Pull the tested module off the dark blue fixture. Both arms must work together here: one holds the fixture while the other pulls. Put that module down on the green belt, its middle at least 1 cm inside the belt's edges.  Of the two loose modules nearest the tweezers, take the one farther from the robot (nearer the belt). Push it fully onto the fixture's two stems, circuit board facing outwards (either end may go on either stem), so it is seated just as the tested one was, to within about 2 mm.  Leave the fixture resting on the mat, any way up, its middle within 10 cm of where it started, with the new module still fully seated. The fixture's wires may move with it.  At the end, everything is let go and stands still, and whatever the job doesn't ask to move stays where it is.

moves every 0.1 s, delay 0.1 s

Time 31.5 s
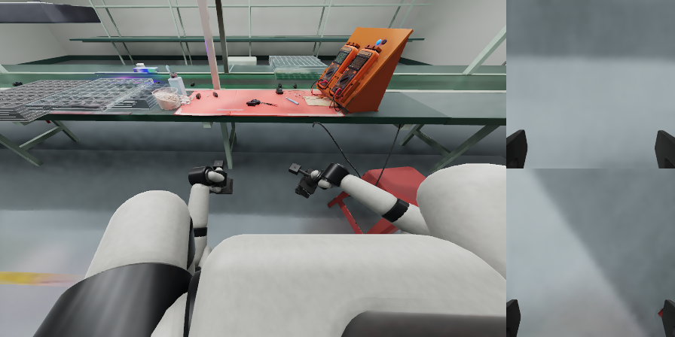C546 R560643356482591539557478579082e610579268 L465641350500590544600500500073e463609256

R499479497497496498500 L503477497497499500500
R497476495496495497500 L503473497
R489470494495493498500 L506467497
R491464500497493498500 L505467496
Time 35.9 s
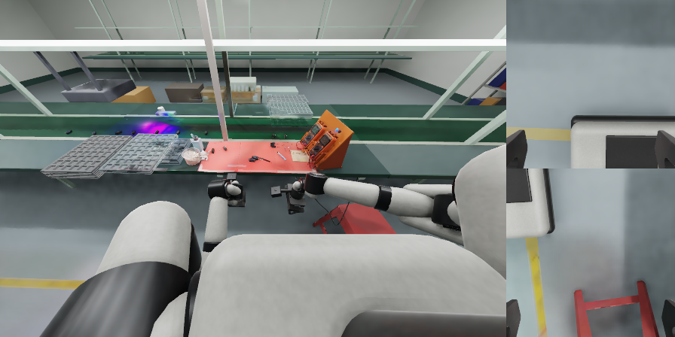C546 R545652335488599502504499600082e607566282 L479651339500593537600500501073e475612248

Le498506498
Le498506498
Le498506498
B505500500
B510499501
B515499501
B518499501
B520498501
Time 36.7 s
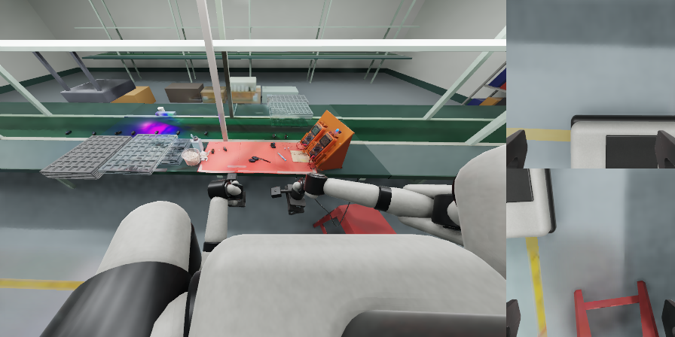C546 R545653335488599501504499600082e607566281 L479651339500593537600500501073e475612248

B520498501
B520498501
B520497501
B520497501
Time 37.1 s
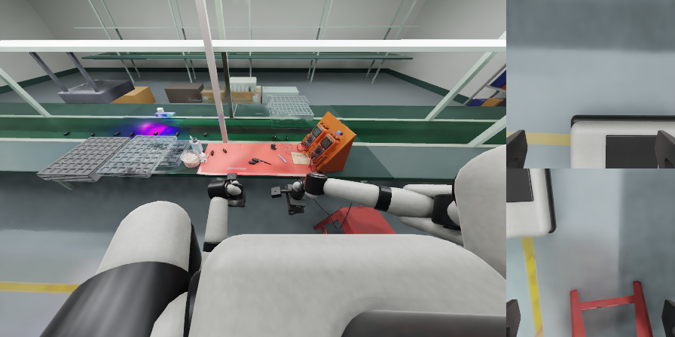C546 R545653335488599501504499600082e607566281 L479651339500593537600500501073e475612248

B520497501
B519497501
B519497501
B519497501
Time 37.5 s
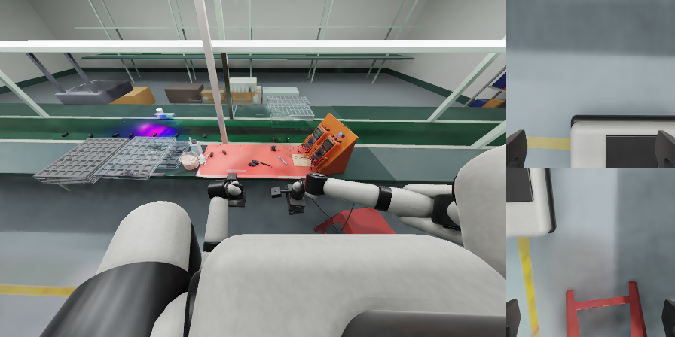C546 R545653335488599501504499600082e607566281 L479651339500593537600500501073e475612248

B520498501
B520498501
B520498501
B520497502
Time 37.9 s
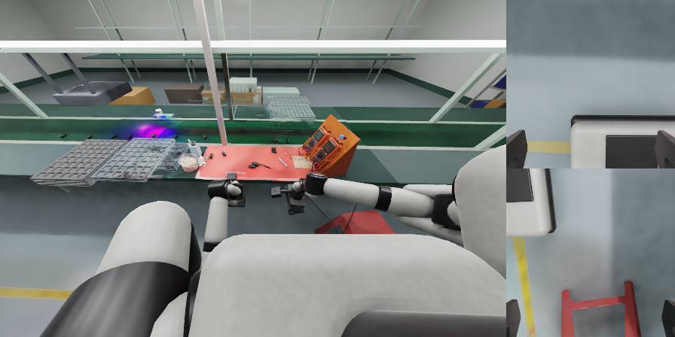C546 R545653335488599501504499600082e607566281 L479651339500593537600500501073e475612248

B520497502
B520497501
B520497501
B520497501
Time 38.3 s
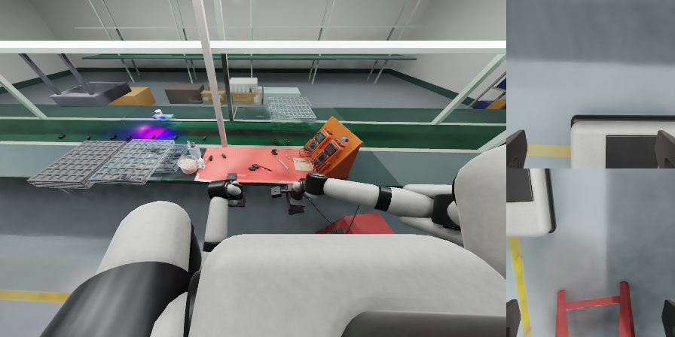C546 R545653335488599501504499600082e607566281 L479651339500593537600500501073e475612248

B520497501
B519497501
B519498502
B519498502
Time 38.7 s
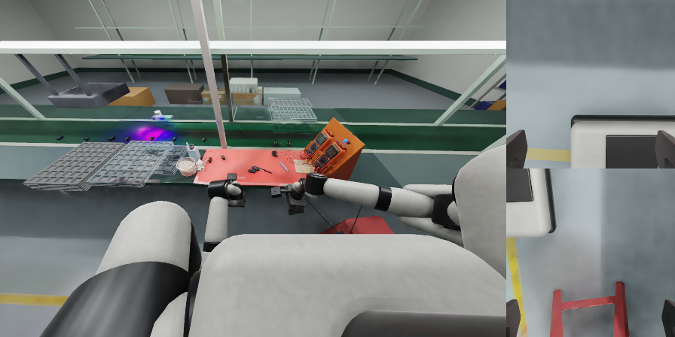C546 R545653335488599501504499600082e607566281 L479651339500593537600500501073e475612248

B520498501
B520497501
B520497501
B520497501
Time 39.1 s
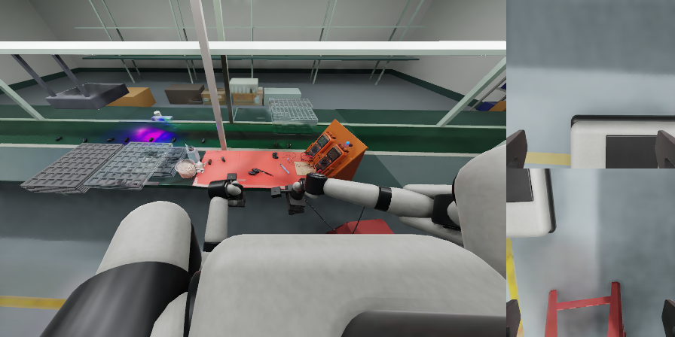C546 R545653335488599501504499600082e607566281 L479651339500593537600500501073e475612248

B520497501
B520497501
B520497501
B519497502
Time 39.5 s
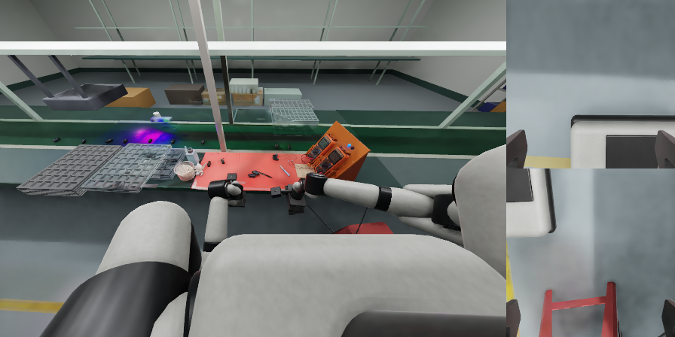C546 R545653335488599501504499600082e607566281 L479651339500593537600500501073e475612248

B519498502
B519498501
B520498501
B520497501
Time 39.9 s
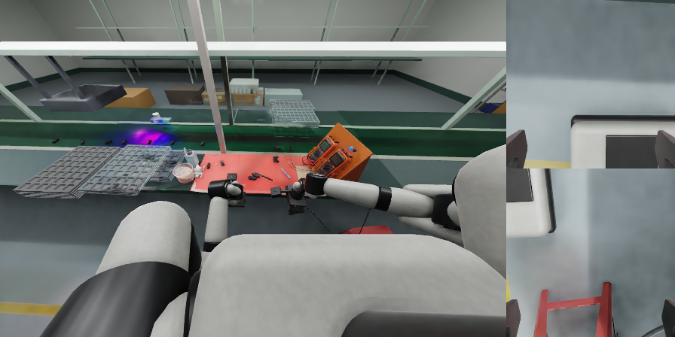C546 R545653335488599501504499600082e607566281 L479651339500593537600500501073e475612248

B520497501
B520497501
B520497501
B520497501
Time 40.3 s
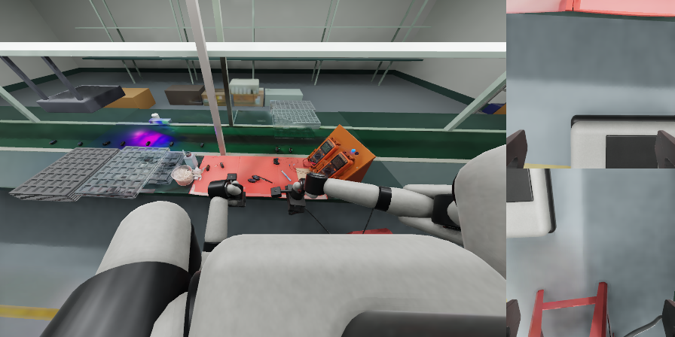C546 R545653335488599501504499600082e607566281 L479651339500593537600500501073e475612248

B520497501
B520498501
B519498502
B519498502
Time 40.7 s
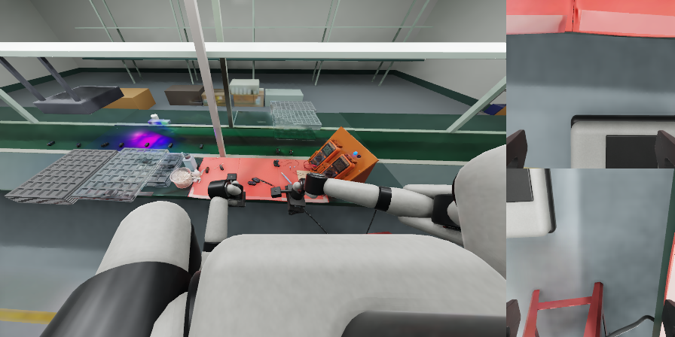C546 R545653335488599501504499600082e607566281 L479651339500593537600500501073e475612248

B519497502
B520497501
B520497501
B520497501
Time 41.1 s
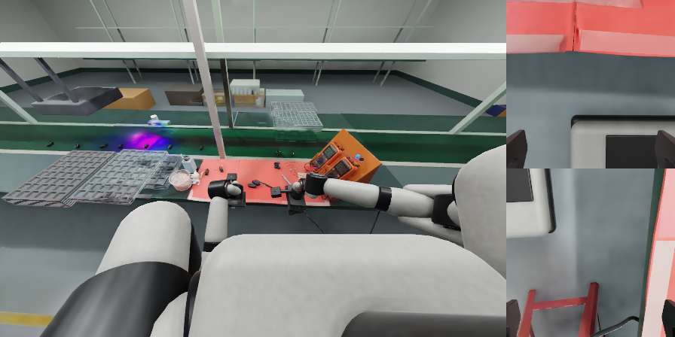C546 R545653335488599501504499600082e607566281 L479651339500593537600500501073e475612248

B520497501
B520497501
B520497501
B520498502
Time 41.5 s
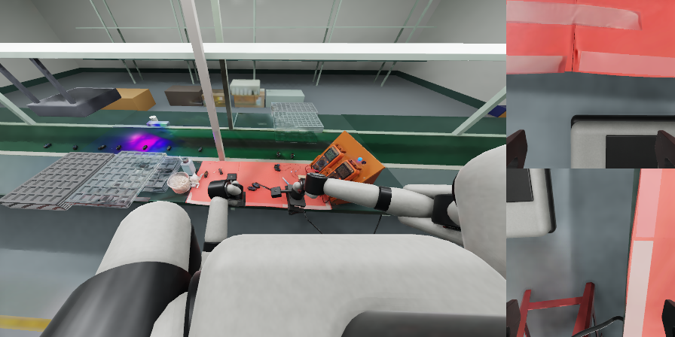C546 R545653335488599501504499600082e607566281 L479651339500593537600500501073e475612248

B520498502
B519498501
B519497501
B519497501
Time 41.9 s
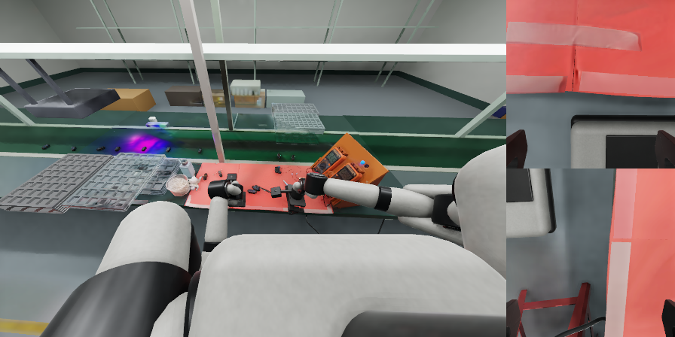C546 R545653335488599501504499600082e607566281 L479651339500593537600500501073e475612248

B520497501
B520497501
B520497501
B520497501
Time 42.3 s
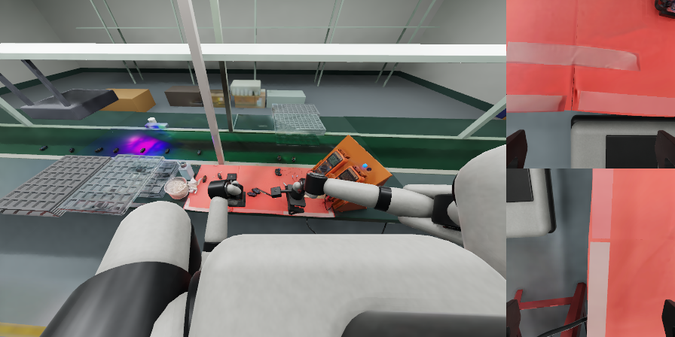C546 R545653335488599501504499600082e607566281 L479651339500593537600500501073e475612248

B520497501
B520498502
B520498501
B519498501
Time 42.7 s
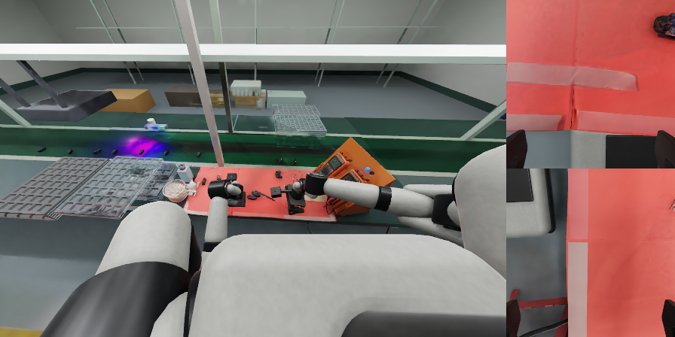C546 R545653335488599501504499600082e607566281 L479651339500593537600500501073e475612248

B519497501
B519497502
B520497502
B520497501
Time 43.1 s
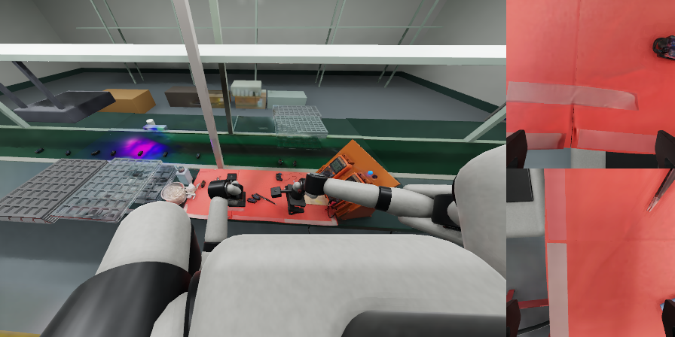C546 R545653335488599501504499600082e607566281 L479651339500593537600500501073e475612248

B520497501
B520497501
B520497501
B520498501
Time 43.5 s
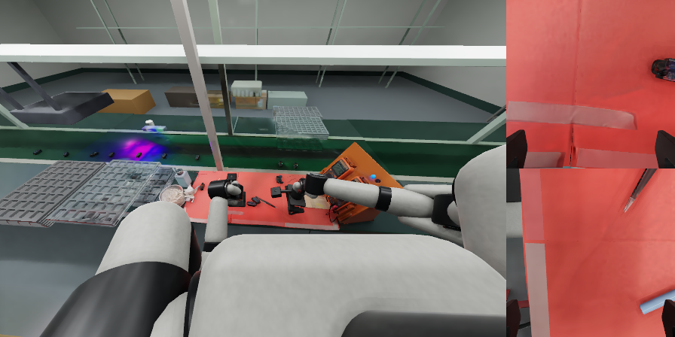C546 R545653335488599501504499600082e607566281 L479651339500593537600500501073e475612248

B520498501
B519498502
B519497502
B519497501
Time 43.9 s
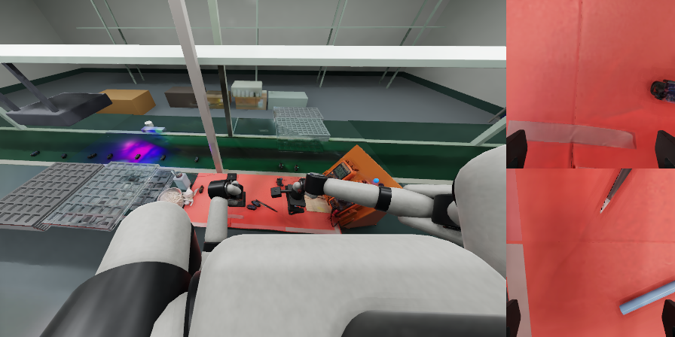C546 R545653335488599501504499600082e607566281 L479651339500593537600500501073e475612248

B520497501
B520497501
B520497501
B520497502
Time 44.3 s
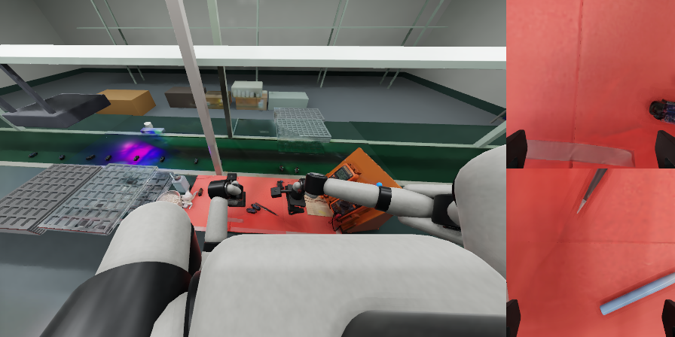C546 R545653335488599501504499600082e607566281 L479651339500593537600500501073e475612248

B520497501
B520498501
B520498501
B519498501
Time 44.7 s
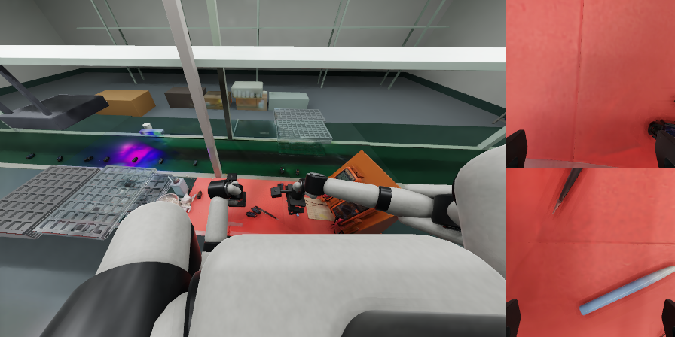C546 R545653335488599501504499600082e607566281 L479651339500593537600500501073e475612248

B519497501
B519497501
B520497502
B520497502
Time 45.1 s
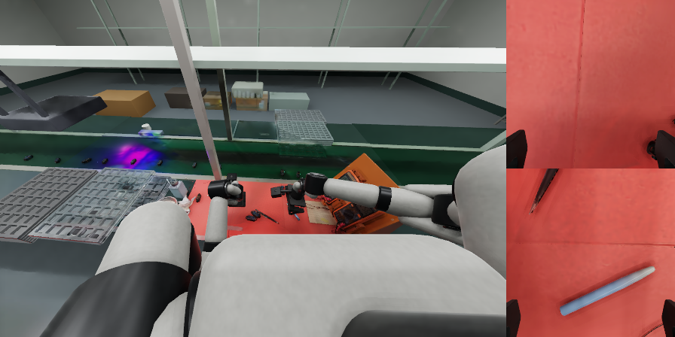C546 R545653335488599501504499600082e607566281 L479651339500593537600500501073e475612248

B520498501
B520498501
B520498501
B520497501
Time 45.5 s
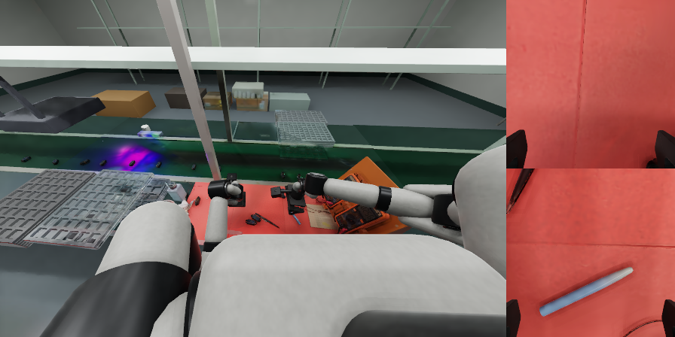C546 R545653335488599501504499600082e607566281 L479651339500593537600500501073e475612248

B520497501
B519497501
B519497502
B519497502
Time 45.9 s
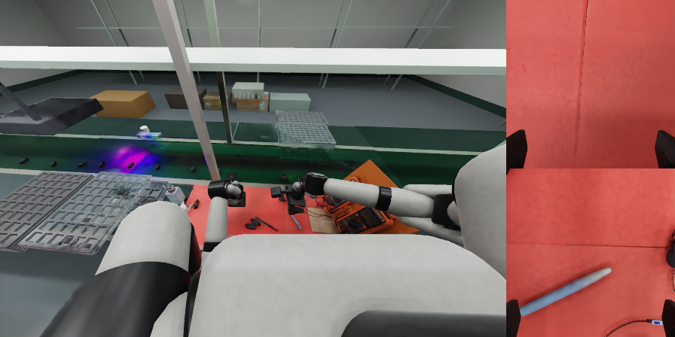C546 R545653335488599501504499600082e607566281 L479651339500593537600500501073e475612248

B520497501
B520497501
B520498501
B520498501
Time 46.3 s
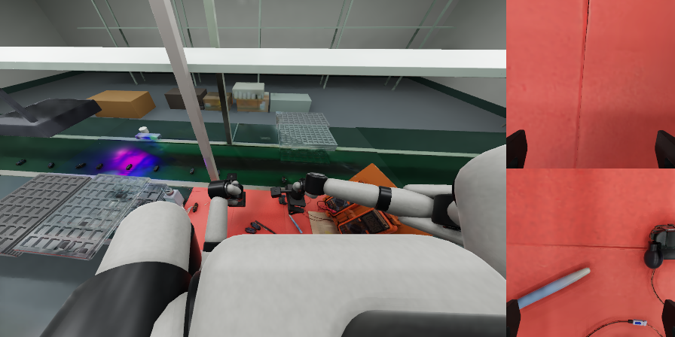C546 R545653335488599501504499600082e607566281 L479651339500593537600500501073e475612248

B520498501
B519498501
B519497501
B519497502
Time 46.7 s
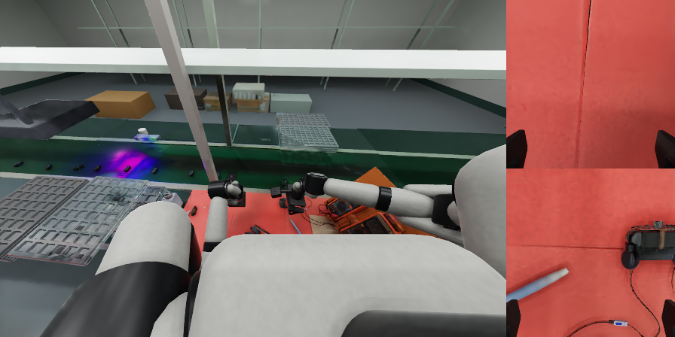C546 R545653335488599501504499600082e607566281 L479651339500593537600500501073e475612248

B520497502
B520497501
B520498501
B520498501
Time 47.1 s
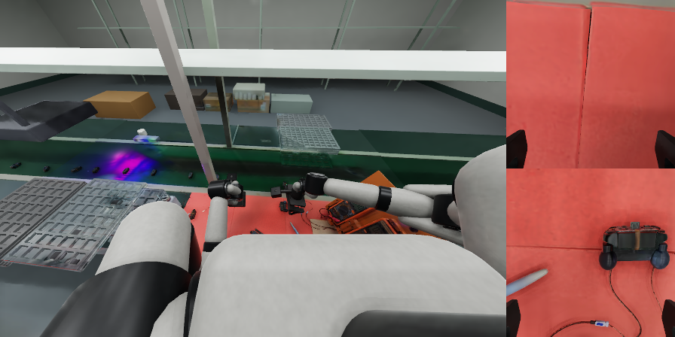C546 R545653335488599501504499600082e607566281 L479651339500593537600500501073e475612248

B520498501
B520497501
B520497501
B519497501
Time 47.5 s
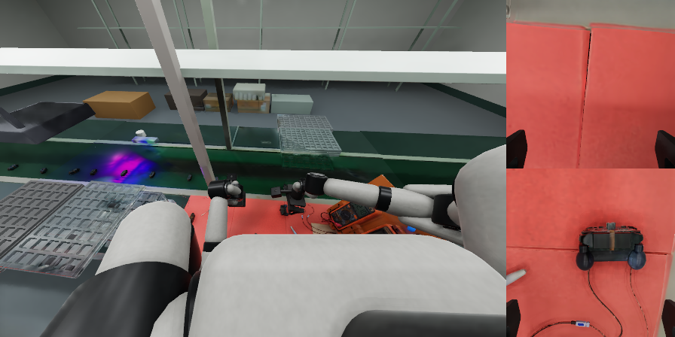C546 R545653335488599501504499600082e607566281 L479651339500593537600500501073e475612248

B519497502
B519498502
B520498501
B520498501
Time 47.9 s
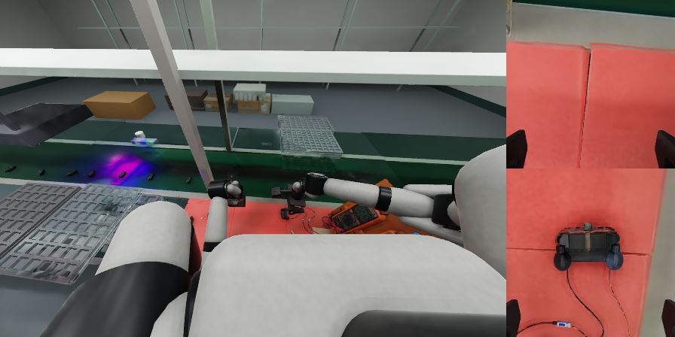C546 R545653335488599501504499600082e607566281 L479651339500593537600500501073e475612248

B515498501
B510498501
B505499500
hold
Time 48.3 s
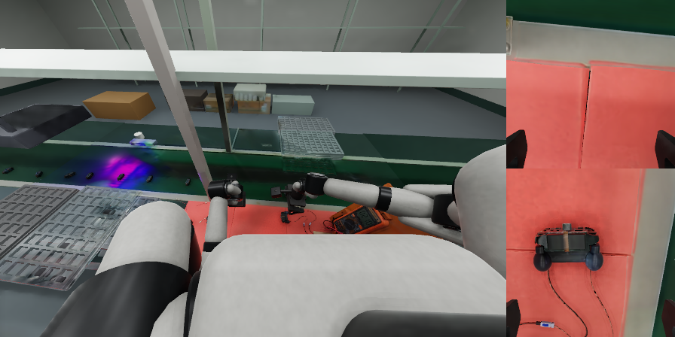C546 R545653335488599501504499600082e607566281 L479651339500593537600500501073e475612248

hold
hold
R500504498 L505498499503507497500
R501510496 L511496499506514494500
R501514493 L512496498507517493500
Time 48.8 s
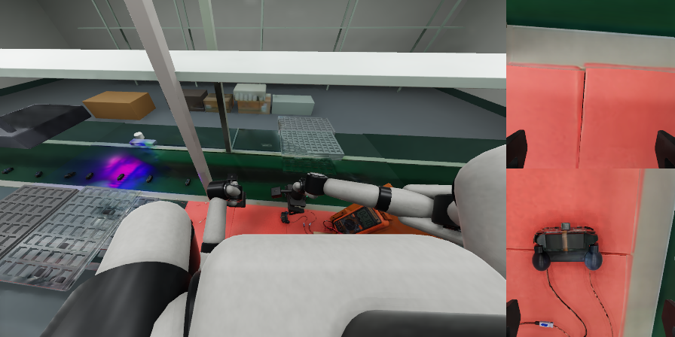C546 R545654334488599501504500600082e607566281 L480651339504592539600497495073e471612247

R499514493 L512496498507517493500
R498514494 L512495499508517493500
R498514494 L512495498508518493500
R498508496501499501500 L507497498504511496500
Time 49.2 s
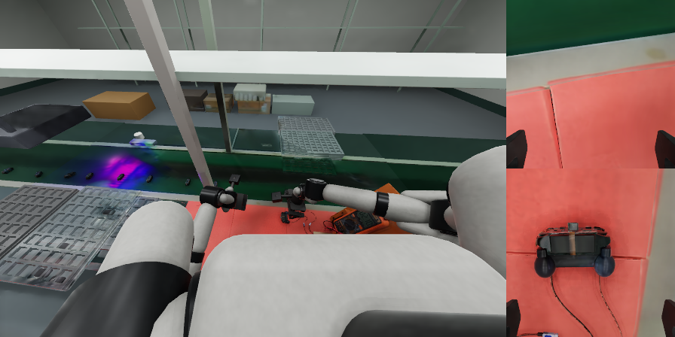C546 R546660332488599501504500600082e606569280 L485650339524586546595489472073e455608242

R497507496 L506497498503509497500
R499507497 L510495499505510495500
R500509496 L509496498505511495500
R499505497 L506498497502507497500
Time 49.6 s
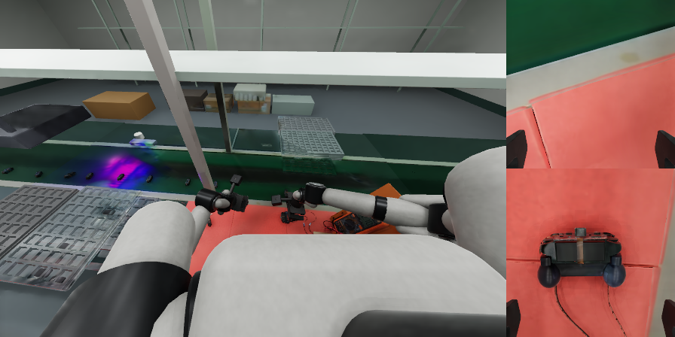C546 R546663331488599501504500600082e606571279 L488649339535581547590486458073e445604241

R498504498 L505498498502506497500
R497505498500498501500 L507498498503508496500
R498507497 L507498497503509496500
R499507497 L506499497503509497500e480485503
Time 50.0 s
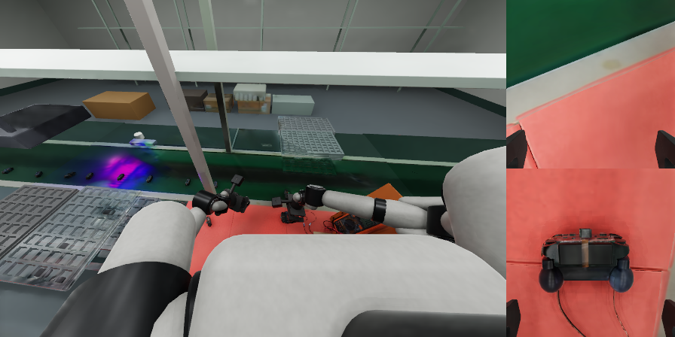C546 R546665330487599501503500600082e606572278 L490648339544577547584484449073e440601240

R498504497 L504500498502505498500e485487504
R497501499 L501499498
R497499501 L500498500
R497498501 L501498500
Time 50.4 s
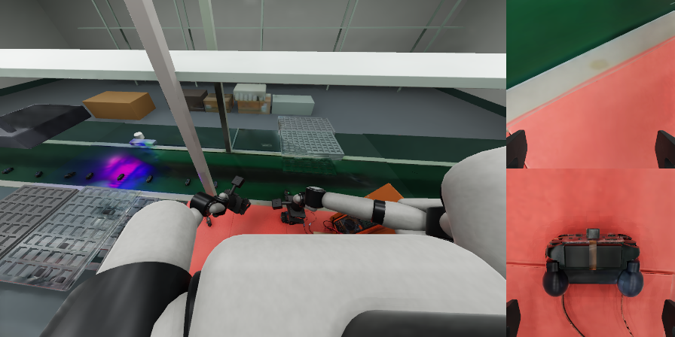C546 R547667329487599500503500600082e606572278 L491648338548575546581483443073e436597241

R497499501
R498499500
R498499500
hold
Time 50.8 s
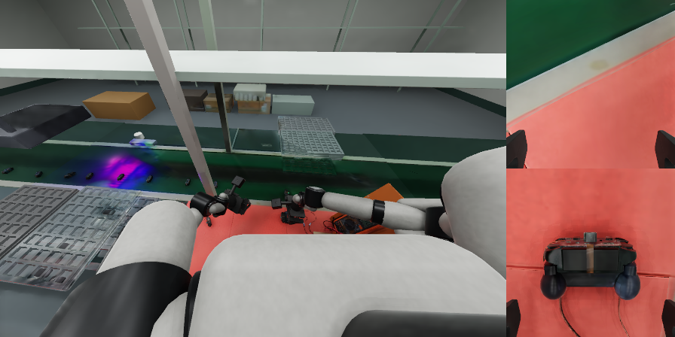C546 R546667329487599501502500600082e605573278 L491648338548575546581483443073e436597241

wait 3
R499504499
R499508500
R498510499500501499500
R499508500
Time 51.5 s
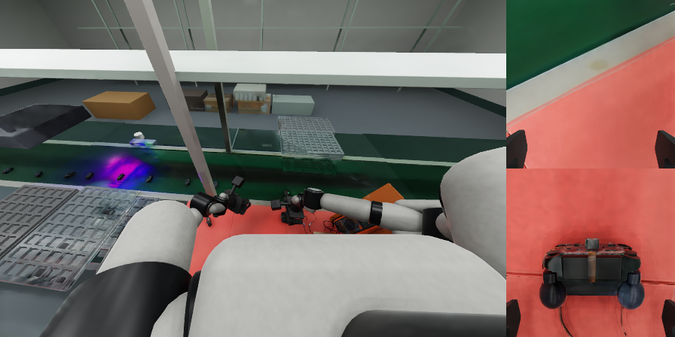C546 R546669329487599501502500600082e605574278 L491648338548575546581483443073e436597241

R499504501
R501505500
R501505501
R500506501
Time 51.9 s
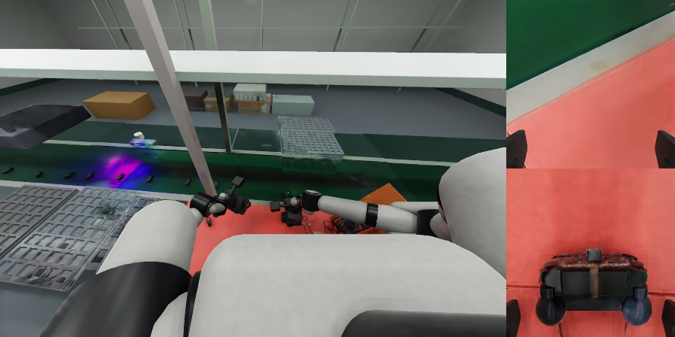C546 R545672329488599501502499600082e603576278 L491648338548575546581483443073e436597241

R499503502
hold
R500498502
R501498502
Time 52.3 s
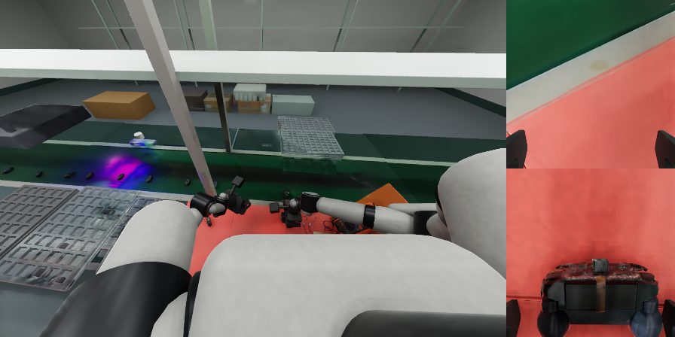C546 R545674328488599500502500600082e602577278 L491648338548575546581483443073e435597241

R501498502
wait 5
R501499500500500500460 L508499499503507497500
R501499500500500500460 L516500499505513494500
R501499500500500500460 L517503497506516494500
R501499501500500500460 L515502498506515494500
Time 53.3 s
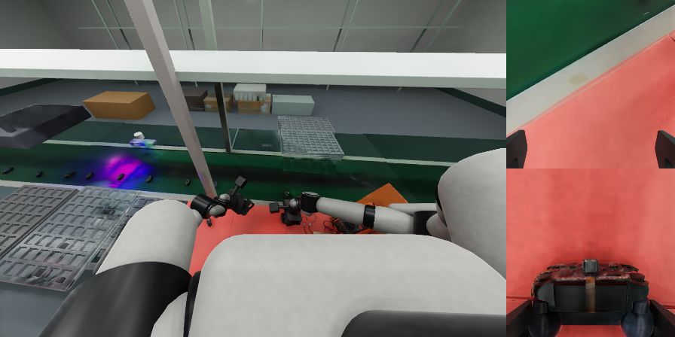C546 R544674328488599500502500600063e602577278 L497648338558569544572481434073e433595242

R500499501500500500460 L517501497506516494500
R501499500500500500460 L517502498507516494500e494491511
R499487502500500508490 L517501498507516494500e497494512
R496475503501499516490 L516501498507516495500
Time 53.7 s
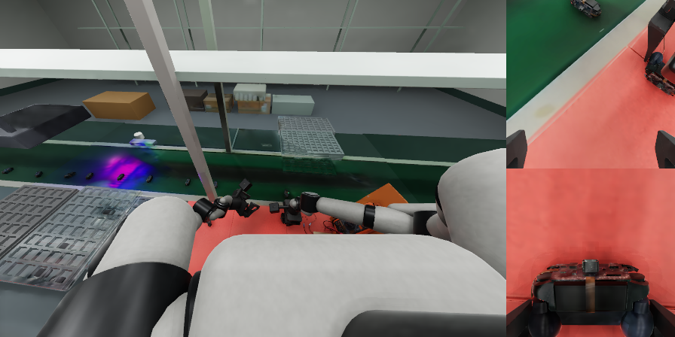C546 R544673328485599500502500600063e603576277 L504648337573558536554482418073e431593245

R497474504500499518490 L517500499507516494500
R497482504500500517490 L519500499506516493500
R491487501499499519490 L520500500507515493500
R489487500498499519490 L522499500507515493500
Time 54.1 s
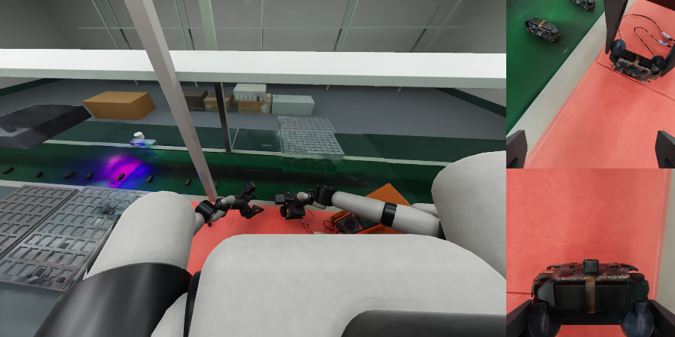C546 R541664332461592502500498600063e609573273 L511649336585548524534487407073e433594249

R491487503498499517490 L524498499506515494500
R495489502499500514490 L522497500505513495500
R495492499498500512490 L518496502505510496500
R497497497498500507490 L510498501503506498500
